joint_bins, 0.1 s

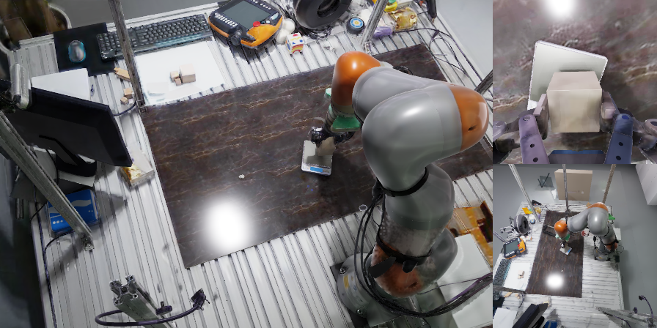R joints 14 29 -24 -106 14 49 -1, 473 -40 87, 0 0 -100, -23 -97 0, 51. Camera -88 536 1349, 40 -20 -89, -32 -94 7

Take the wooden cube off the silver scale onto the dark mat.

136 128 123 126 131 128 139 34
